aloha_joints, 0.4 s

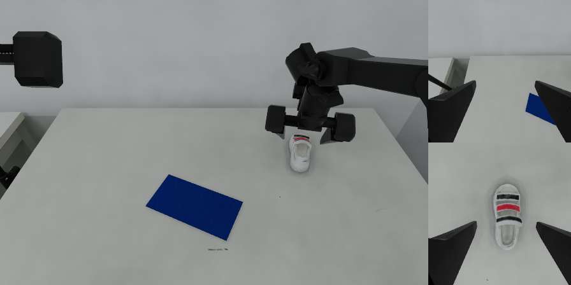R joints 15 128 106 -52 10 27, 486 -194 70, 30 -9 -95, -23 -97 2, 86. L joints 0 71 81 -49 0 1, 351 298 329, 77 0 -63, -1 -100 -1, 86. Camera 2 17 523, 72 1 -69, 1 -100 -1
[0.001, 1.236, 1.416, -0.861, 0.006, 0.014, 1.00, 0.264, 2.236, 1.841, -0.899, 0.170, 0.473, 1.00]

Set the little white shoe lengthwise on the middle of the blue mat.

[0.001, 1.236, 1.416, -0.861, 0.006, 0.014, 1.00, 0.253, 2.257, 1.817, -0.852, 0.165, 0.459, 1.00]
